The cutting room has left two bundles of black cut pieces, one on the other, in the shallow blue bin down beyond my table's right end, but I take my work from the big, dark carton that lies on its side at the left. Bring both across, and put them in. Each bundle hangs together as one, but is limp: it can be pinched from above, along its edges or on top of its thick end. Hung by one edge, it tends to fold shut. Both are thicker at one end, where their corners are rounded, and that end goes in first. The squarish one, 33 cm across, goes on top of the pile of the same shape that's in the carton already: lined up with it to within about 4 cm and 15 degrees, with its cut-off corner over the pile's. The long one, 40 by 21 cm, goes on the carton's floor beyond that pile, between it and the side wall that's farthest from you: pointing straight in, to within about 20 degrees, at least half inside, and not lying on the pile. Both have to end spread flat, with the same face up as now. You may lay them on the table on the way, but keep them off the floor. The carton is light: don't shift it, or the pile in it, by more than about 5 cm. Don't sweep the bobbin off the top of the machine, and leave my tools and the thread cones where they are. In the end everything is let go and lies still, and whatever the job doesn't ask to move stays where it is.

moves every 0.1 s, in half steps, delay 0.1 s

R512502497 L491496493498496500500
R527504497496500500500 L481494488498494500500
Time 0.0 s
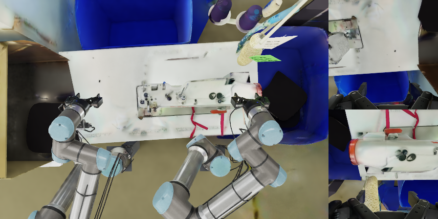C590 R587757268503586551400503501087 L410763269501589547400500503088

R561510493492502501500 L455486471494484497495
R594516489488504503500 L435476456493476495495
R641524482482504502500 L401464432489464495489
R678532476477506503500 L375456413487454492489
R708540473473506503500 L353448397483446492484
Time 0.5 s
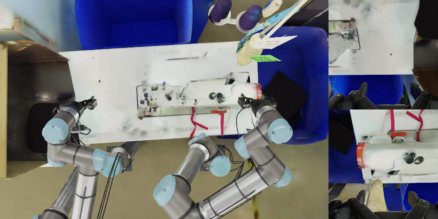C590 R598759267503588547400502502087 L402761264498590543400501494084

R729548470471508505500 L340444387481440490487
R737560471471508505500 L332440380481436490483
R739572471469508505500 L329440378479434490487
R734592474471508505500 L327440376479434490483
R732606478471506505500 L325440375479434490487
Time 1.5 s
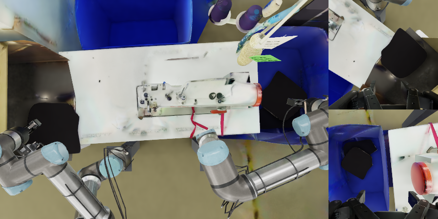C590 R664785261502598520401500512087 L352744230487597518424502435053

R679686504489532505488 L420472441491470495494
R670694507489532505490 L448482462494482497500
R664700509489530505492 L468488476496488498500
R660704510492530503491 L483494488498494500500
R656708512492528503492 L493496493
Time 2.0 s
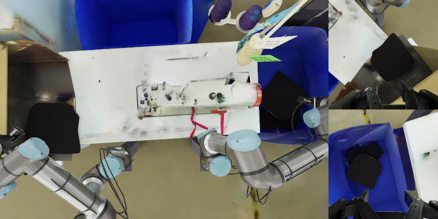C590 R691813262502599514404498528073 L341740221487598511435500424046

R653710513492528503492 L496498498
R651710513492528503492
R651712513492528503491
R649712513492528503492
R649712513492528503491
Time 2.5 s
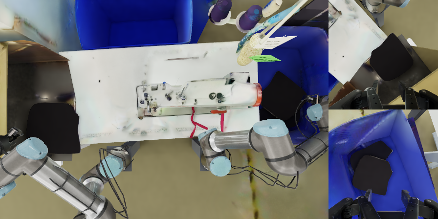C590 R714844264502600509409498542064 L340740221487598511436500423045

R649712513492528503492
R649712513492530503492
R649714513492530503492
R648710513492528503492
R646708513492528503493
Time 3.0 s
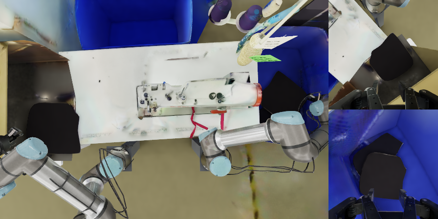C590 R736875267502600505417499555054 L340740221487598511436500423045

R630688511492524503493
R616668509494522503494
R590632508494518503500
R568600506496514502500
R542566503498508502500
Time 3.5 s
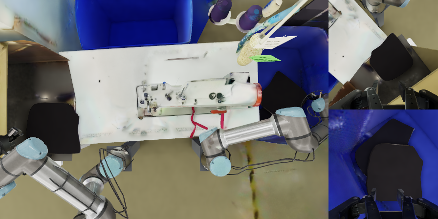C590 R755902269500600501424500565046 L340740221487598511436500423045

R526540501
R512522499
R506512499
R502506498
R502504498
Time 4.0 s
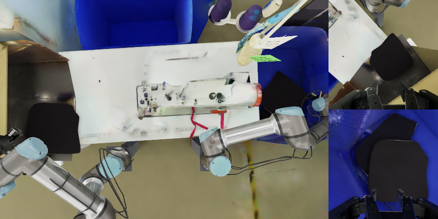C590 R759908269500600500426500567045 L340740221487598511436500423045

hold
hold
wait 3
R502512496
R507522491
R519556478500502500500
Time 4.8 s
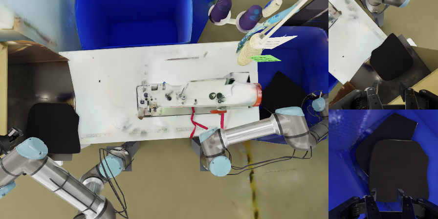C590 R760909269500600500426500567045 L340740221487598511436500423045

R528584465
R540622452
R547650441500504500500
R549666441
R547676443
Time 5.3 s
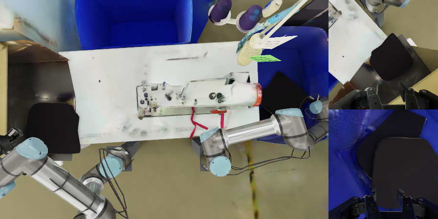C590 R764923263500600500427500568045 L340740221487598511436500423045

R537672454
R528668463
R517646476
R510626485
R503596492
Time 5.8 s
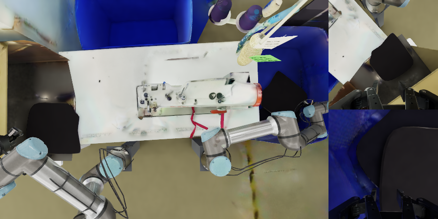C590 R770948257500600500427500569045 L340740221487598511436500423045

R500570496
R500546498
R500530498
R500518500
R500510500
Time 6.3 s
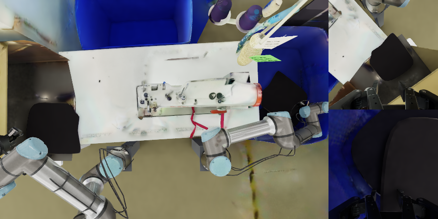C590 R770958256500600500427500569045 L340740221487598511436500423045

R500506500
hold
hold
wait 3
R500498498500502500492
R500498496500502500492
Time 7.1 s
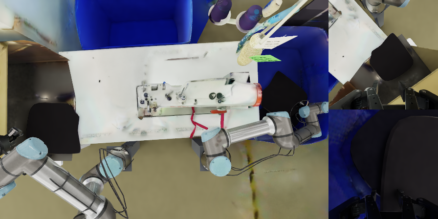C590 R770959256500600500427500569045 L340740221487598511436500423045

R501498494500502500492
R503498494
R504496496500500500461
R504494498500500498462
R504494498500500498462
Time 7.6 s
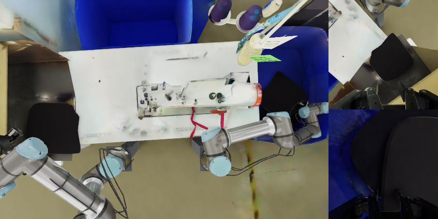C590 R770960255499600500428500569037 L340740221487598511436500423045

R504496500500500498462
R502496500500500500476
R500498500500500500490
R500498500500500500490
R500498500500500500490
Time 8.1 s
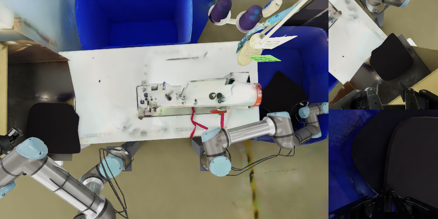C590 R770959255500600500428500569010 L340740221487598511436500423045

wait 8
R498496502
R496490504498500500490
R491476507496500498490
R487462509494500495490
R480444516493500493490
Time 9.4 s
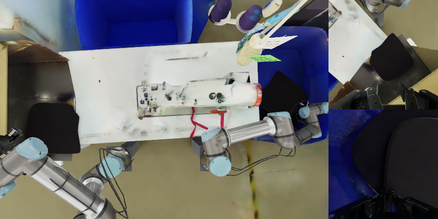C590 R770958255500600499428501569010 L340740221487598511436500423045

R474430519491500491490
R465410524489500489490
R457396527487500486490
R446376532486500484490
R438360535482500482490
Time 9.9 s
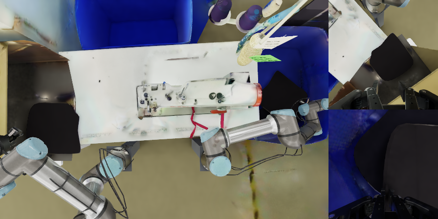C590 R766947258505600495428507569010 L340740221487598511436500423045

R427344542480500480490
R416334545480500478490
R406328548482498480490
R398324551484496482490
R391324552488496485490
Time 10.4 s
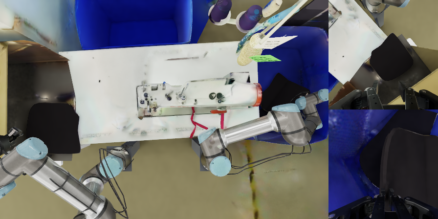C590 R755924264515598485429521567010 L340740221487598511436500423045

R385324551489494487490
R381322551489494489490
R380322549489494489490
R378320544491490489490
R379320539491486491490
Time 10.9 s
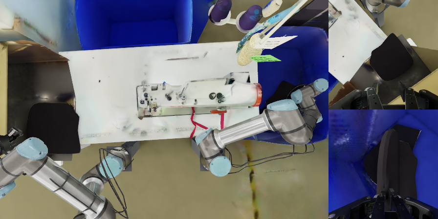C590 R738898272522595480429530564010 L340740221487598511436500423045

R382316531493478491490
R386312525495472493490
R392306516497468494490
R398300511496466496490
R405294499496466496490
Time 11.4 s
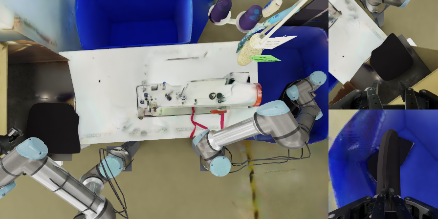C590 R721870276529594480424535554010 L340740221487598511436500423045

R410288492496466496490
R417282483499450494490
R422276475499434492490
R427270470501424490490
R431268466501418490490
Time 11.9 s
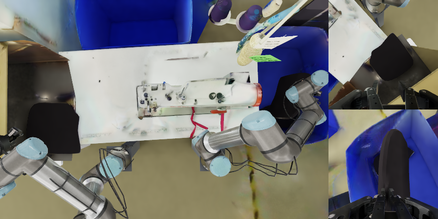C590 R708838275535593486414538535010 L340740221487598511436500423045

R436264459501422488490
R437262457501426490490
R437260453501428490490
R437260453501432490490
R439258451501432490490
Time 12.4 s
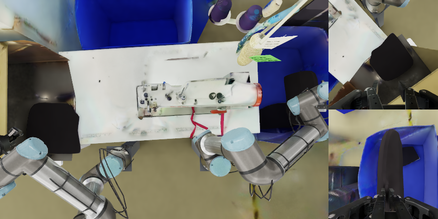C590 R699802269542591503409542499010 L340740221487598511436500423045

R439256451501434490490
R441262453501436490490
R443270455501438490490
R446286458501442492490
R450302460501446492490
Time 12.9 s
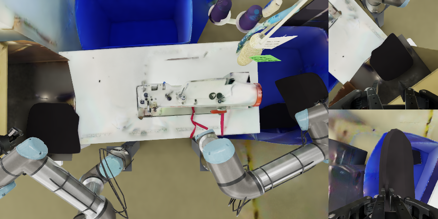C590 R690767262543589518417546469010 L340740221487598511436500423045

R456326465501452492490
R461344469501458494490
R467370474501464494490
R472390479500470496490
R478416483500478496490
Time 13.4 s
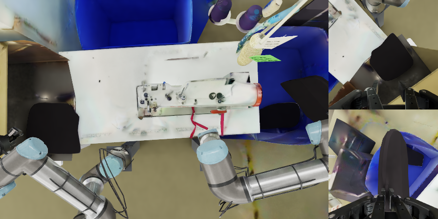C590 R684741257540587528428549450010 L340740221487598511436500423045

R483436488500484498490
R489458493500490498490
R494474495500494498490
R496484498
R498490500
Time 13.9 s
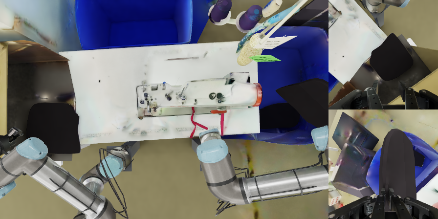C590 R681733255538587531433550444010 L340740221487598511436500423045

R500494500
R500496500
hold
hold
hold
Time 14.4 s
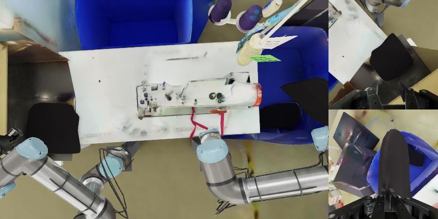C590 R681732255539587532434550444010 L340740221487598511436500423045

hold
hold
hold
hold
hold
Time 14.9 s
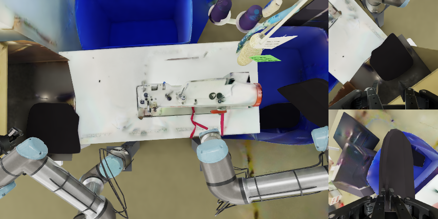C590 R681732255539587532434550444010 L340740221487598511436500423045

hold
hold
hold
hold
hold
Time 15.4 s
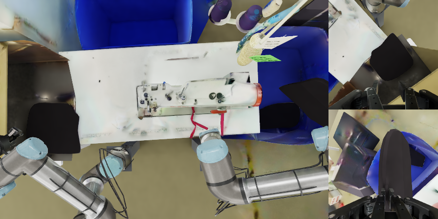C590 R681732255539587532434550444010 L340740221487598511436500423045

hold
hold
hold
hold
hold
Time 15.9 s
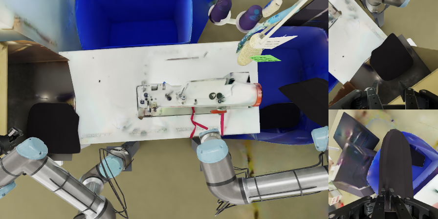C590 R681732255539587532434550444010 L340740221487598511436500423045

hold
hold
hold
hold
hold
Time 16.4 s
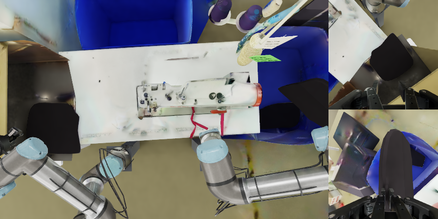C590 R681732255539587532434550444010 L340740221487598511436500423045

hold
hold
hold
hold
hold
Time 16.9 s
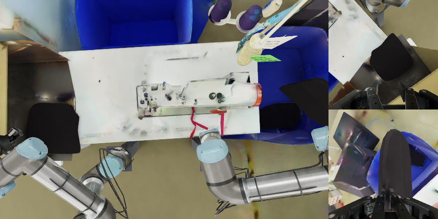C590 R681732255539587532434550444010 L340740221487598511436500423045

hold
hold
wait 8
R494494501502498500490
R490490501
R475478503502492500490
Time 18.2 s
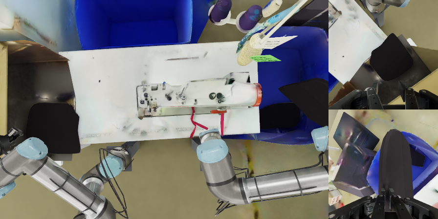C590 R681732255539587532434550444010 L340740221487598511436500423045

R461466504502488500490
R443448506502484498490
R427436508504478498490
R404420509504474496490
R386410511504468496490
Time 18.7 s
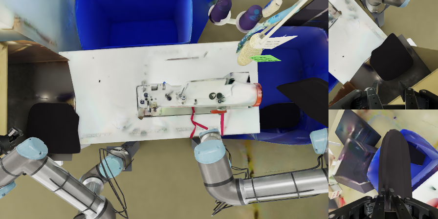C590 R675726256537586535438551441010 L340740221487598511436500423045

R362398512507464495490
R341390514507460495490
R317386515507456495490
R299386517509454495490
R283392517509448495490
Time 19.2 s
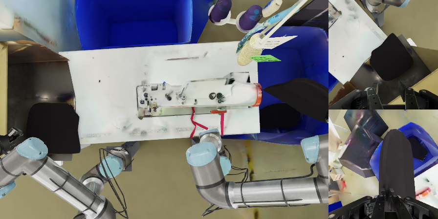C590 R654711258531584544451554432010 L340740221487598511436500423045

R273400516511442495490
R263414517512432497490
R257424517514424498490
R251438516516422500490
R245450513516420500490
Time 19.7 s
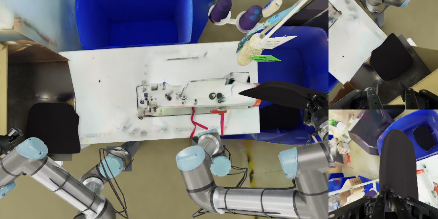C590 R620697260516581556476559423010 L340740221487598511436500423045

R243460511516422500490
R241470509516424500490
R240476507516426500490
R238482504516426502490
R238488500514428502490
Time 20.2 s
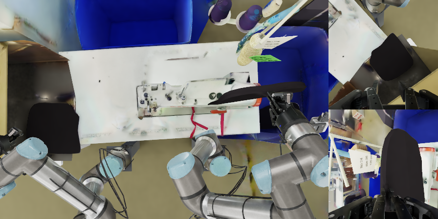C590 R582691263492576564507565424010 L340740221487598511436500423045

R237492496514428502490
R239496492512430501490
R238498488510430501490
R238502484506430501490
R237504480504430502490
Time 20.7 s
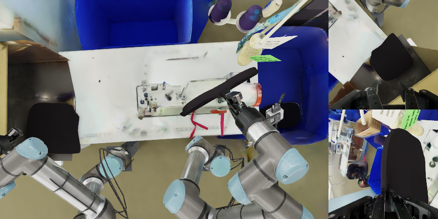C590 R543690263468572562533570436010 L340740221487598511436500423045

R237508478502432502490
R237510476502432502490
R237512472500432502490
R238514470500432500490
R238516466500434500490
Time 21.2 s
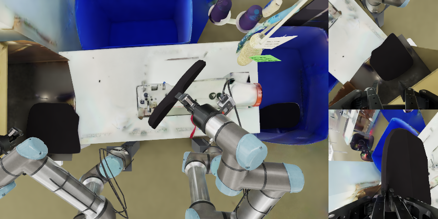C590 R504691260447571547553571453010 L340740221487598511436500423045

R236514464500434500490
R245514463500436500490
R253516462500438500490
R273516464500442500490
R290514468500446500490
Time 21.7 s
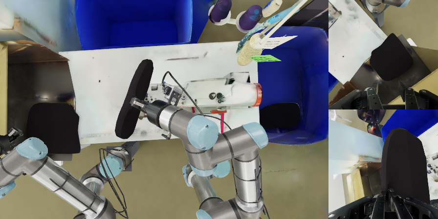C590 R466693256435571527566570473010 L340740221487598511436500423045

R314512471500452500490
R336512473500458500490
R364510478500464500490
R385510481500470500490
R413506486500478502490
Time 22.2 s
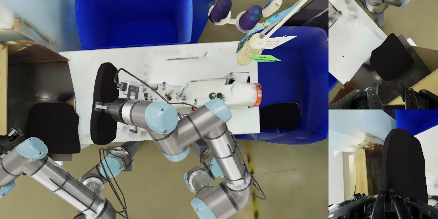C590 R439695252430571510570570490010 L340740221487598511436500423045

R433504488500482502490
R457502491500488502490
R474502495500492500490
R486502496
R492500497
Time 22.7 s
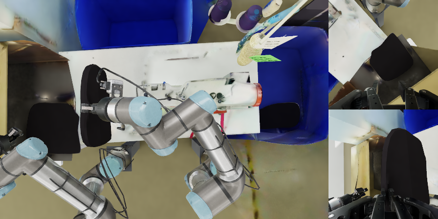C590 R430696250429571504571571496010 L340740221487598511436500423045

R496500498
hold
hold
hold
hold
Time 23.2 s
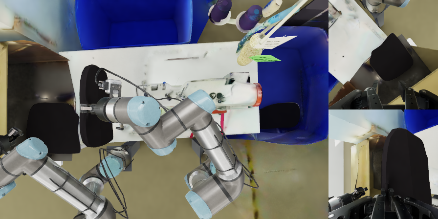C590 R429696250430571504571571497010 L340740221487598511436500423045

hold
hold
hold
R502512500
R504526498500502498490
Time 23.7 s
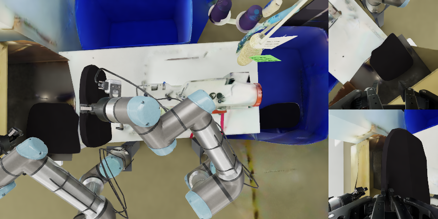C590 R429696250430571503571571497010 L340740221487598511436500423045

R513560495499502494490
R521588490499502488490
R532634484500500484490
R541668478501500478490
R550698471499500476490
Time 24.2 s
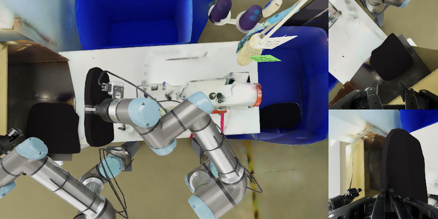C590 R431706249433574504574568496010 L340740221487598511436500423045

R554718464499500474490
R559728456499500474490
R562732451499500472490
R562734449499500472490
R562732449499500470490
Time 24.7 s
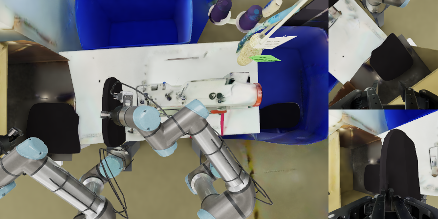C590 R439738244443582503582557495010 L340740221487598511436500423045

R550726453499500476490
R537722456500500484490
R506708466499500490490
R479698473
R440682481501500494490
